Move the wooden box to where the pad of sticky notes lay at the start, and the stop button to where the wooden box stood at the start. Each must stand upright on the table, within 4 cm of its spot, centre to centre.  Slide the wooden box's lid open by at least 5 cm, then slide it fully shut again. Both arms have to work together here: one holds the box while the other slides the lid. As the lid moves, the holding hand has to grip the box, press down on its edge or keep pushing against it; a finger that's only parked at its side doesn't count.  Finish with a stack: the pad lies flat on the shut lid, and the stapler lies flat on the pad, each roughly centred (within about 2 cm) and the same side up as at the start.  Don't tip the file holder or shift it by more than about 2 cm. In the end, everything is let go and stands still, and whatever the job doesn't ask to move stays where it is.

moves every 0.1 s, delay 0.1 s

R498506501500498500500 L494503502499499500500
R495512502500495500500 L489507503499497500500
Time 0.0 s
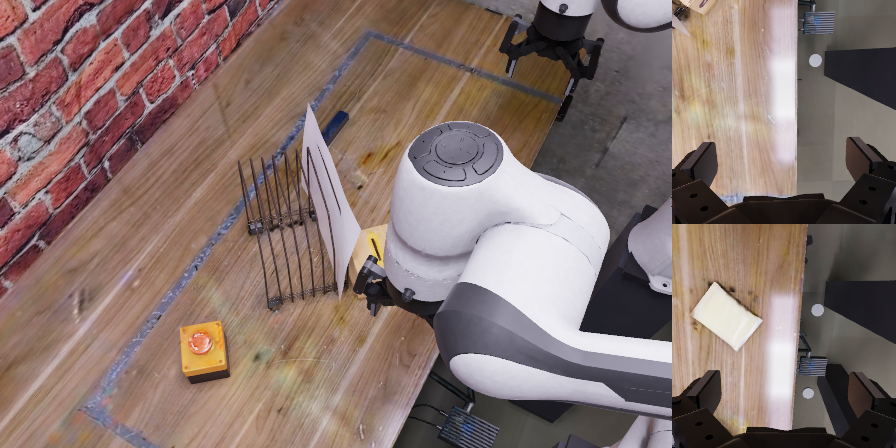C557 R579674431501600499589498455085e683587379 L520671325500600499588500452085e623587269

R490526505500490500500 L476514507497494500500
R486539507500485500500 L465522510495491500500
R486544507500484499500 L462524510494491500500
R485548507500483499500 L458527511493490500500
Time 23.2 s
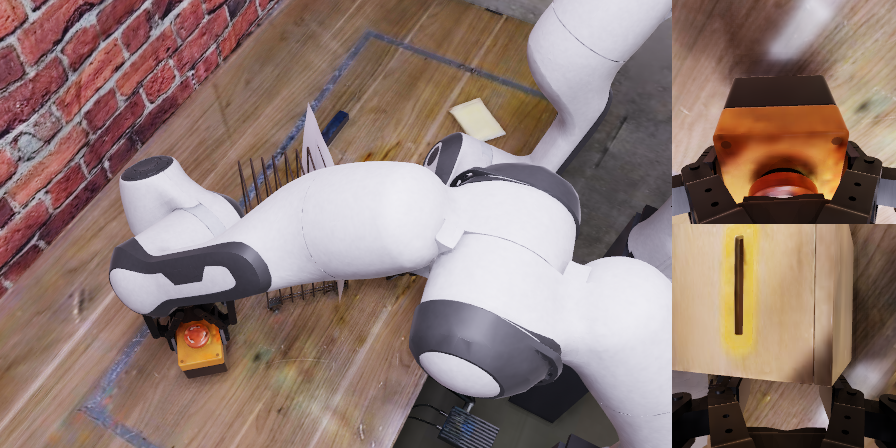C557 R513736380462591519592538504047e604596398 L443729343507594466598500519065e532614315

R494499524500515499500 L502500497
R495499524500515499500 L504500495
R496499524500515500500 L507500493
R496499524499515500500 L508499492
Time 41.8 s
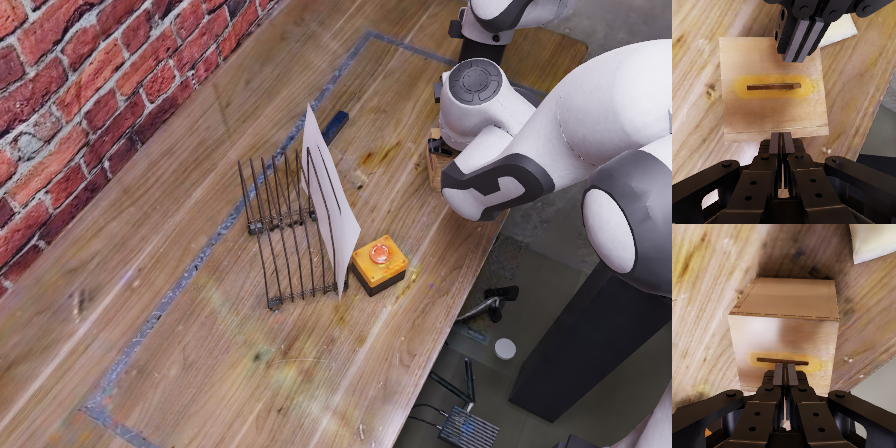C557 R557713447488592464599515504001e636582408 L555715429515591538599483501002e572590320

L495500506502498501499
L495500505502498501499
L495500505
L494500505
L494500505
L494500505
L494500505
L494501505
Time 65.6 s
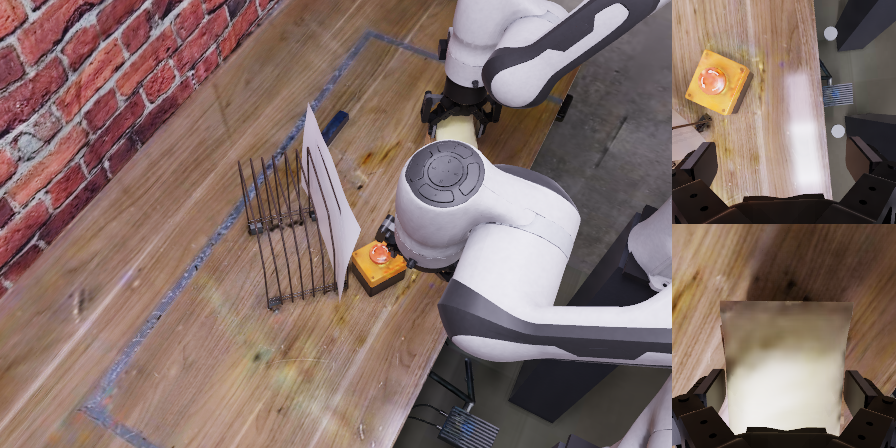C557 R554720444500600499600500500078e634582404 L528688355508597523583506445085e614583278

R501506495
R501503496
R501500496
R501499497
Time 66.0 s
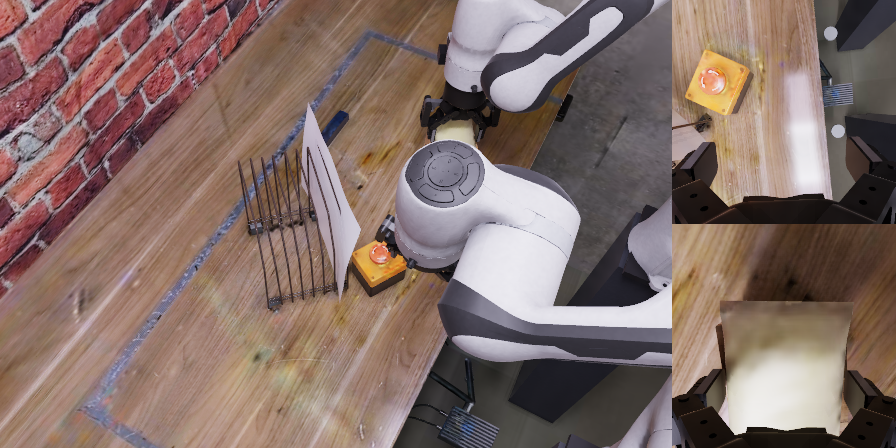C557 R554722444500600499600500500078e633583405 L528688355508597523583506445085e614583278

R501498497
R501498497
R501498497
R501498497
R501498497
R501498497
R501498498
R501498499
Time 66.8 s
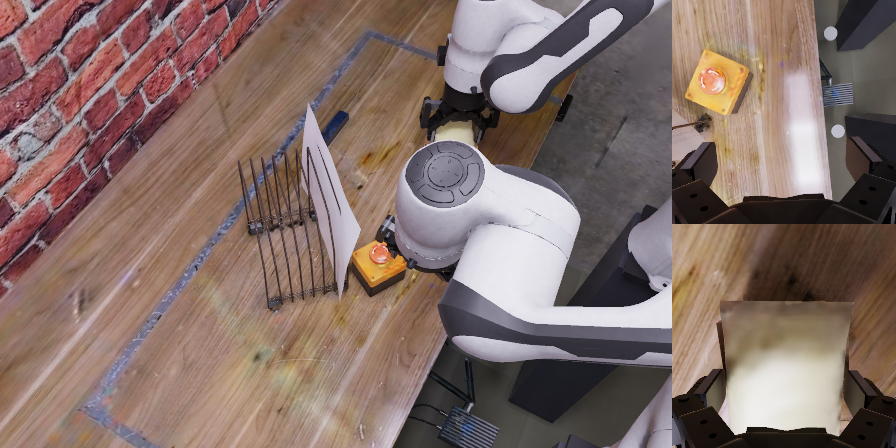C557 R554722443500600499600500501078e633583405 L528688355508597523583506445085e614583278

R502497500
R502497500
R502497500
R502499500
R502501500
R501501500501500500514
R501501500501500500507
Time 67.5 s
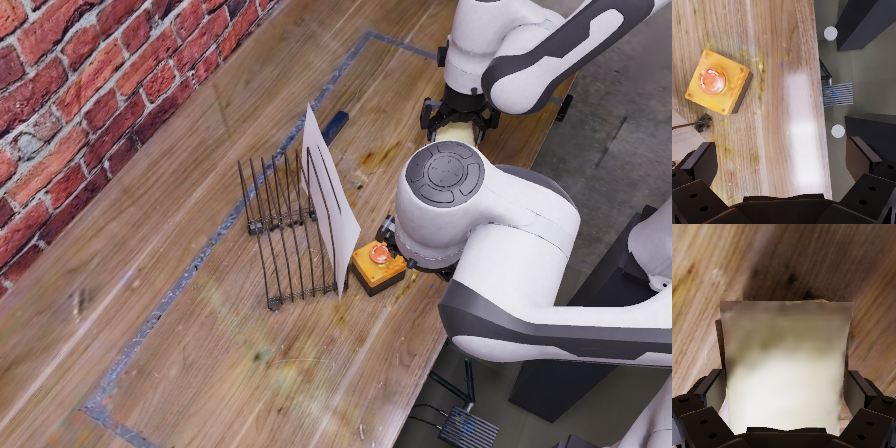C557 R554722443500600499600500501078e633583405 L528688355508597523583506445085e614583278

R500500500500500500507
hold
hold
hold
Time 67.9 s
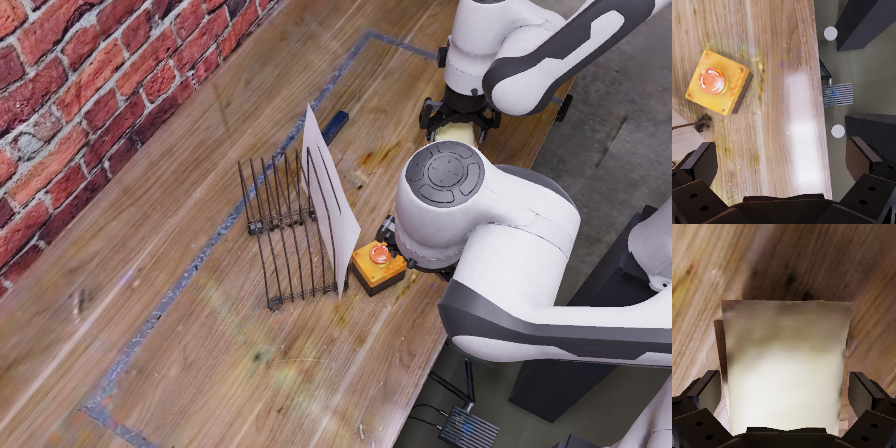C557 R554722443500600499600500501085e633583405 L528688355508597523583506445085e614583278

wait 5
R500495500
R500491500
R500479500
R501468500
R488469505499503500468
R474473509499505499468
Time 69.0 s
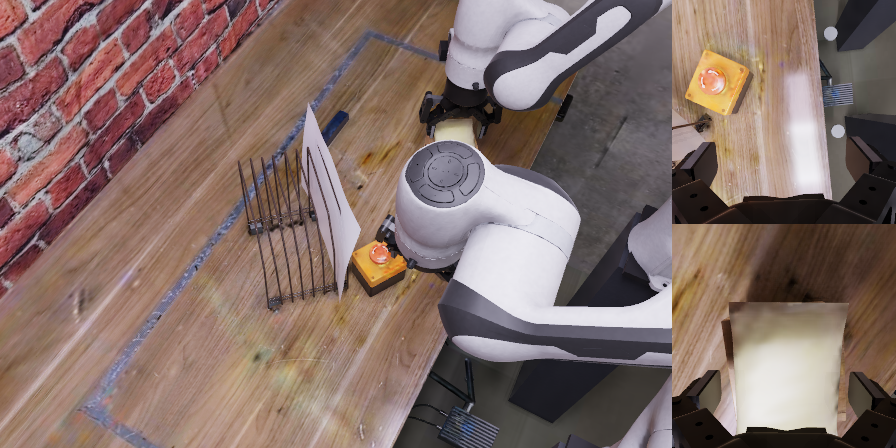C557 R553717444499600500600501499081e635582403 L528688355508597523583506445085e614583278

R471482510499505499471
R464497512498507498480
R460509514498508497489
R455518516498508497500
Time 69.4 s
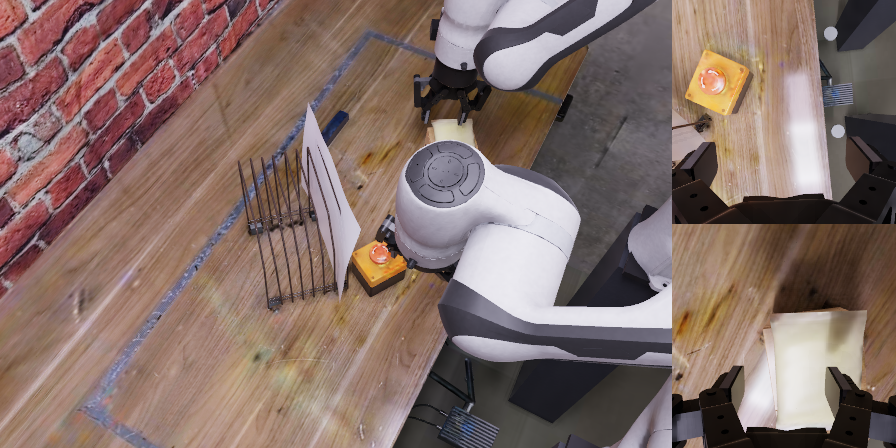C557 R545710447497600501600503493052e634582404 L528688355508597523583506445085e614583278

R452522519498508496500
R450524520498509496500
R450523522498509496500
R449522523498509496500
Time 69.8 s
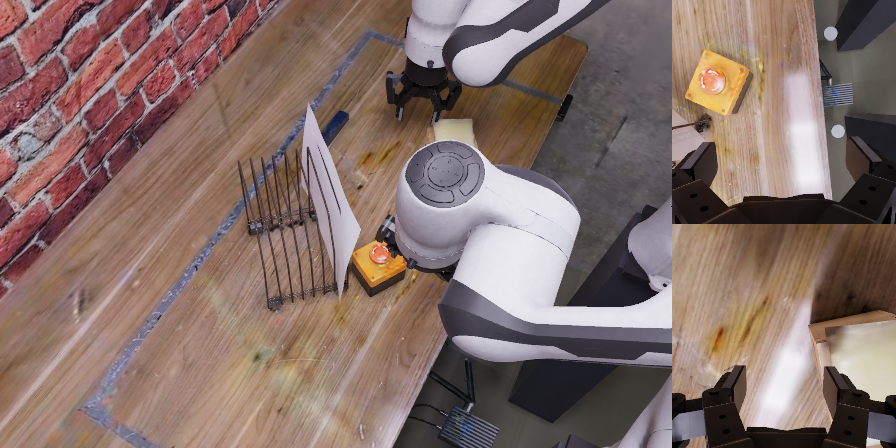C557 R530715452497600500599503484052e623588412 L528688355508597523583506445085e614583278

R450522525499509496500
R450522525499509496500
R451522525500509496500
R451522525500509496500
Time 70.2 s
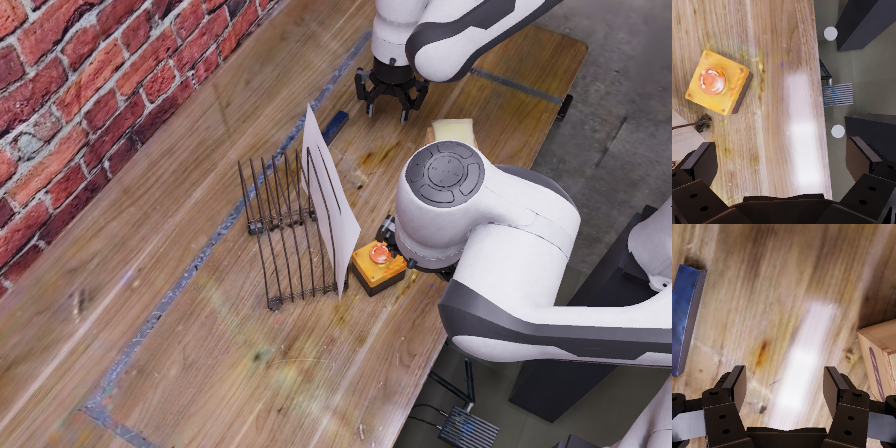C557 R518718456497600500597503476052e614594418 L528688355508597523583506445085e614583278

R452522525500509496500
R464519521500507497500
R468518520500506497500
R473516519500505496500
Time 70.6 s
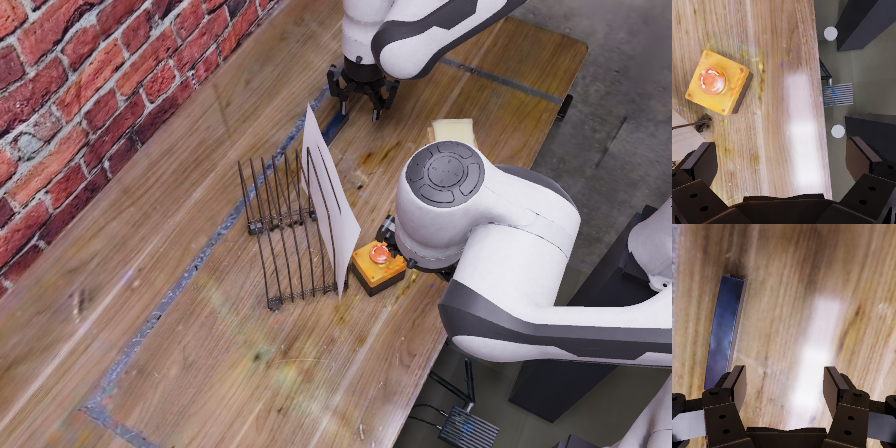C557 R507721460497600499595503469052e606601422 L528688355508597523583506445085e614583278

R474514518501505496500
R476513517501505496500
R480513515501504497500
R483513513501503497500
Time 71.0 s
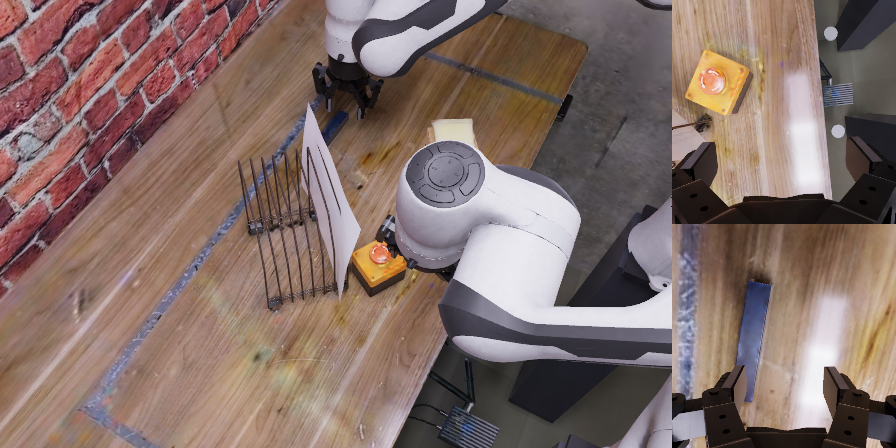C557 R500723463497600499593503464052e601606425 L528688355508597523583506445085e614583278

R489512512501502496500
R491511511501502496500
R492510511501502496500
R491509511501502497500
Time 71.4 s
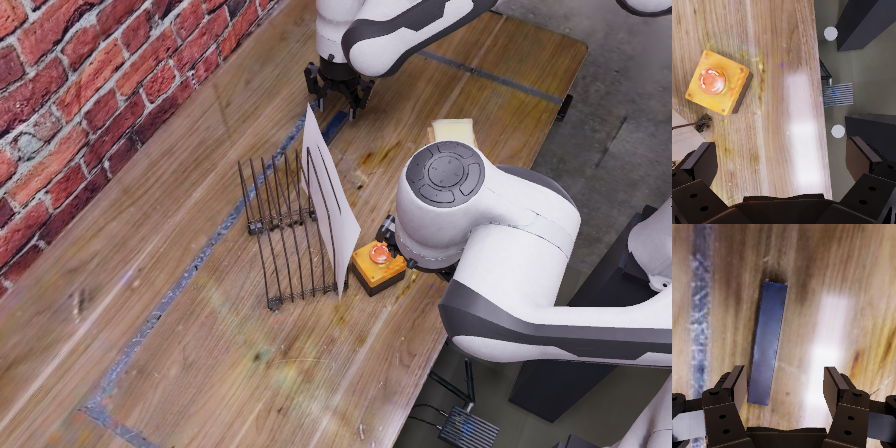C557 R497724464497600499593502463052e598609425 L528688355508597523583506445085e614583278

R491510511501503497500
R492510511501502497500
R495509510501502496500
R497509508501501496500
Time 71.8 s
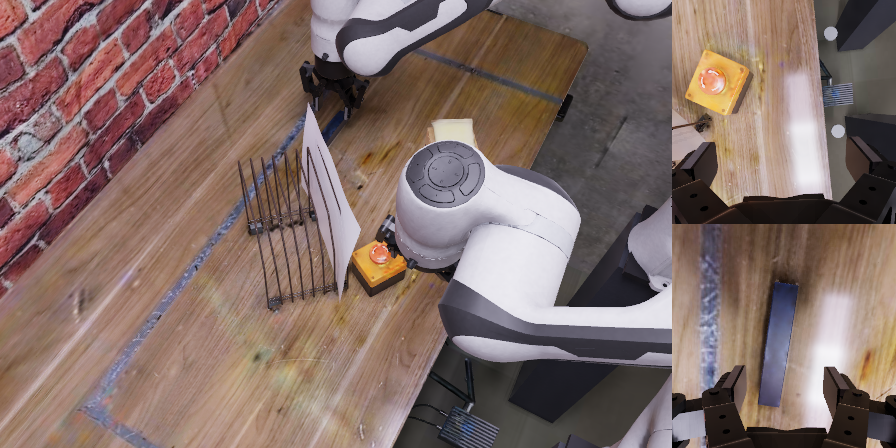C557 R495725465497600499592502461052e597611426 L528688355508597523583506445085e614583278

R499508508501501496500
R500508507501501497500
R500507507501501497500
R500507507501501497500
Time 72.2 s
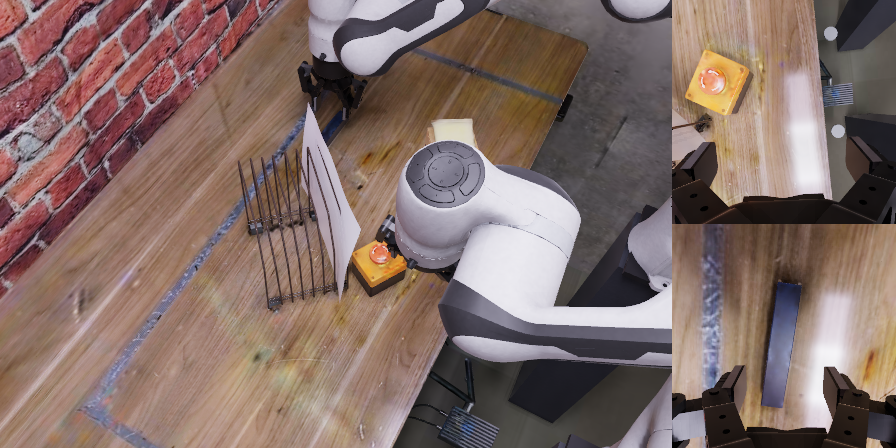C557 R495725466497600499592502461052e596612426 L528688355508597523583506445085e614583278

R500507507501500497500
R501507507501500497500
R501507507501500497500
R501507507501500497500
R501507507501500497500
R501507507501500497500
R500507506501500497500
R499505504
R498503502
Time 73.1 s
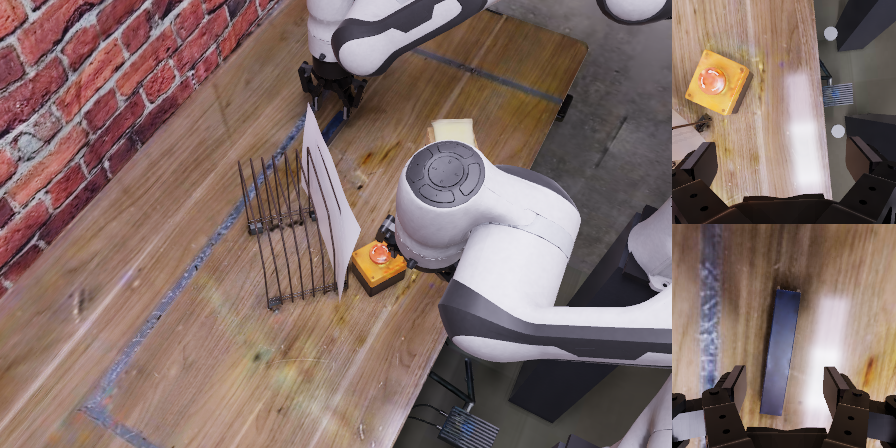C557 R495726467499600499592500461052e596612426 L528688355508597523583506445085e614583278

hold
hold
hold
hold
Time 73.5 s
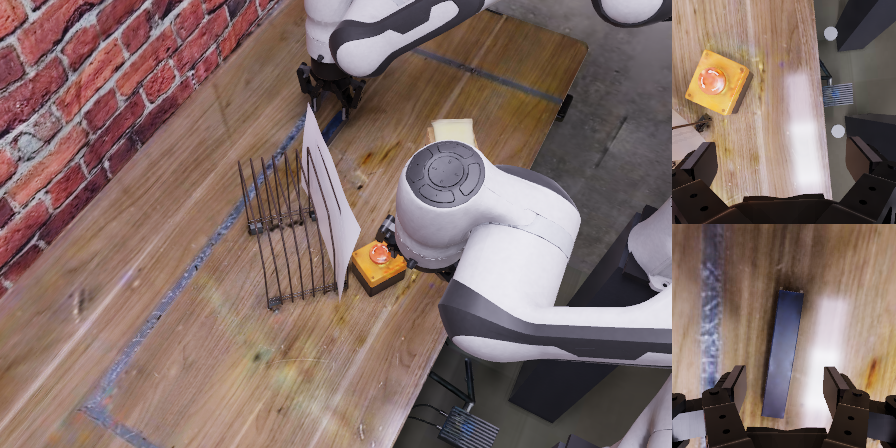C557 R494727467500600499592500461052e595613427 L528688355508597523583506445085e614583278

hold
hold
hold
R500505499500503500500
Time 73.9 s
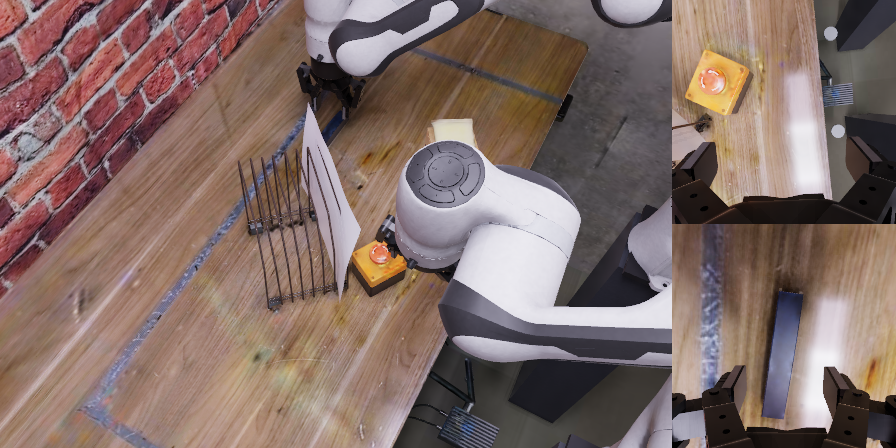C557 R495726467500600500592500461052e595614426 L528688355508597523583506445085e614583278

R499510499500505500500
R497520497500508500500
R495525497500509501500
R493527497500509501500
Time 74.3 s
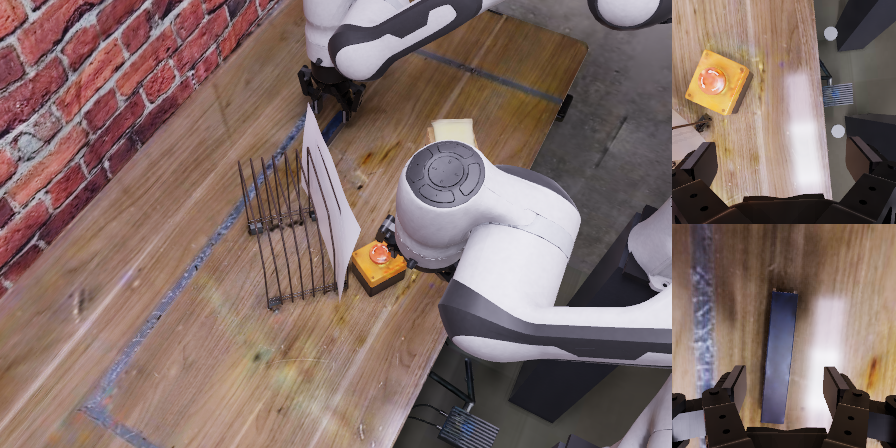C557 R495730466502600500589498455052e593615426 L528688355508597523583506445085e614583278

R492521499500507502500
R492518500500504503500
R493514502500502503500
R494512502500502503500
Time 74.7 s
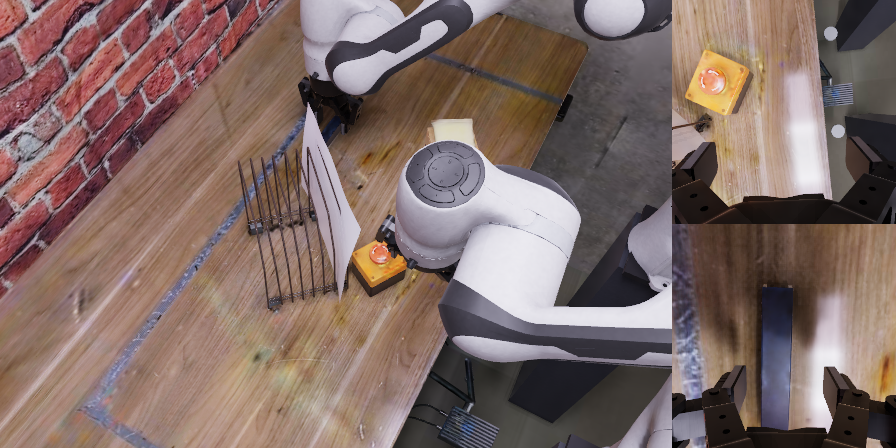C557 R495737466503600499587497451052e591618427 L528688355508597523583506445085e614583278

R494511502500501503500
R494508501501501503500
R494508501501501503500
R494508500500500503500
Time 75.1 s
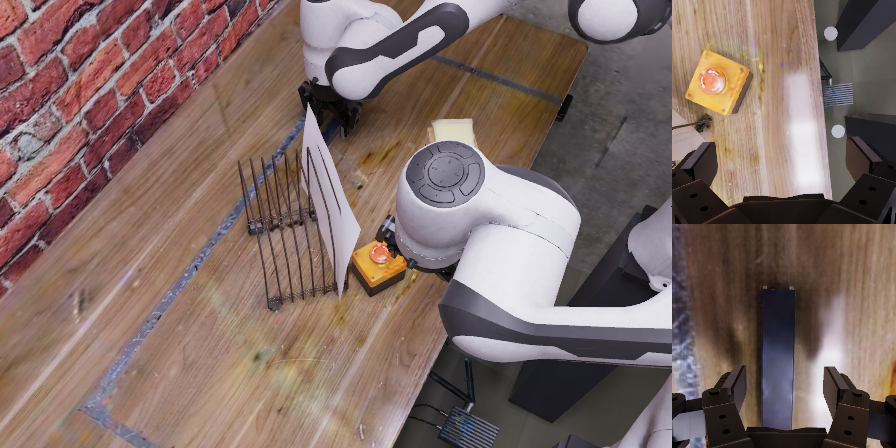C557 R495740466503600500586497450052e590620427 L528688355508597523583506445085e614583278

R495509501500500503500
R495508501500500504500
R495505502500500504500
R495503501500500503500
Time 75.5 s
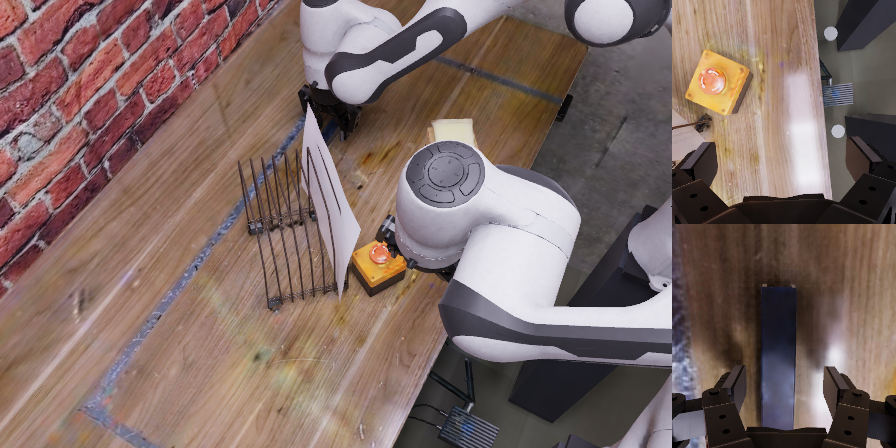C557 R494742466503600500586497450052e590621427 L528688355508597523583506445085e614583278

R496501501500500503500
R496500501500500503500
R496500501500500503500
R496500501500500503500
R496500501500500503500
R497500501
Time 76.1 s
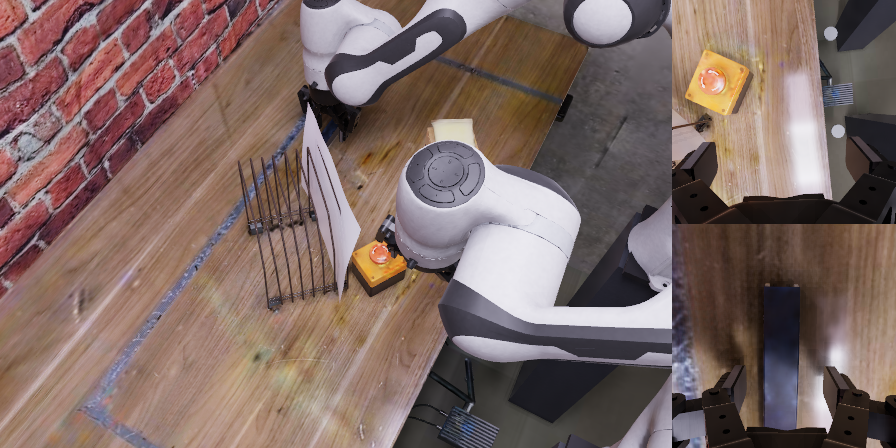C557 R494742466502600500586499450052e589622427 L528688355508597523583506445085e614583278

hold
hold
hold
hold
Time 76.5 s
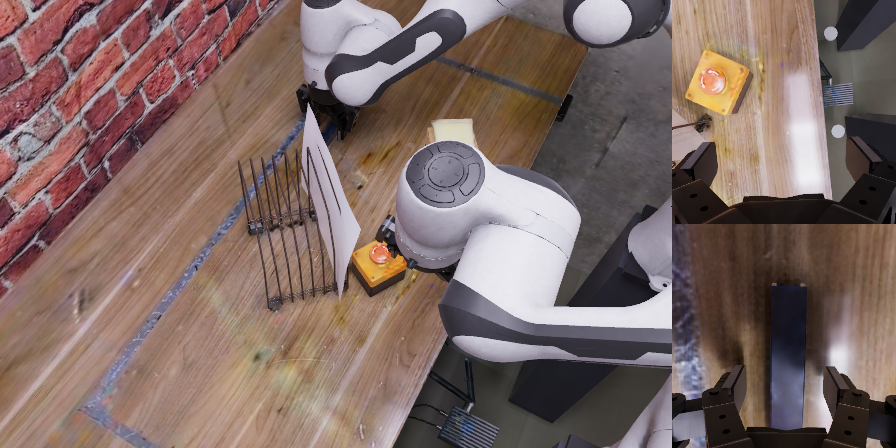C557 R493742466500600500586500450052e589622427 L528688355508597523583506445085e614583278

R501501499
R502501498
R502501499
R502500499
R502500499
R502500499
R502500498499500500460
R502500499499500500460
R502500499500500500460
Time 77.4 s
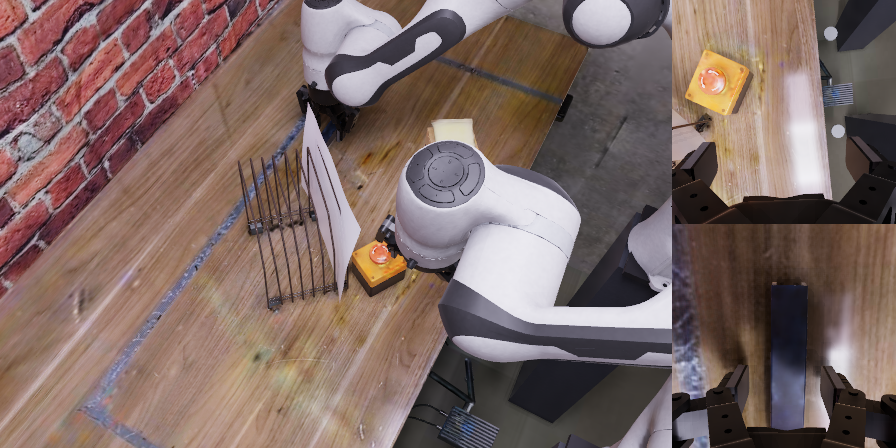C557 R493742466500600500586500449040e589622427 L528688355508597523583506445085e614583278

R502499499500499500460
R501499499500499500469
R501499499500499500478
R501499499500499500478
